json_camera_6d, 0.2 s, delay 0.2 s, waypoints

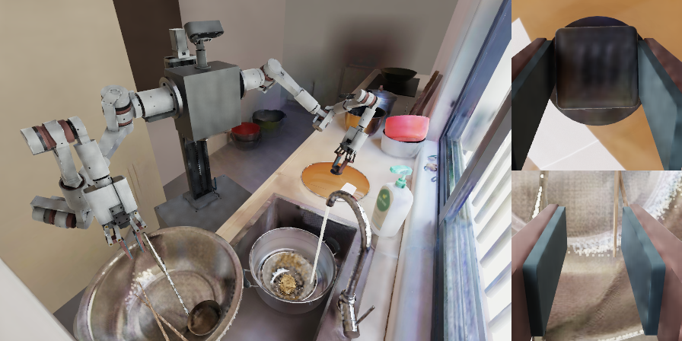R -304 200 626, 17 90 40, -74 38 -55, 25. L 380 -15 1153, -37 85 37, -40 -51 76, 35. Camera 713, 0 -83 -56
{"right": {"position": [-0.304, 0.200, 0.626], "rotation": [0.646, 0.206, -0.735, -0.744, 0.384, -0.547], "gripper": 0.025}, "left": {"position": [0.380, -0.015, 1.153], "rotation": [-0.837, -0.133, -0.531, -0.402, -0.509, 0.761], "gripper": 0.035}}

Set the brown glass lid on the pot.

{"right": {"position": [-0.304, 0.200, 0.626], "rotation": [0.648, 0.210, -0.732, -0.745, 0.376, -0.551], "gripper": 0.025}, "left": {"position": [0.380, -0.022, 1.148], "rotation": [-0.831, -0.119, -0.543, -0.417, -0.514, 0.750], "gripper": 0.000}}
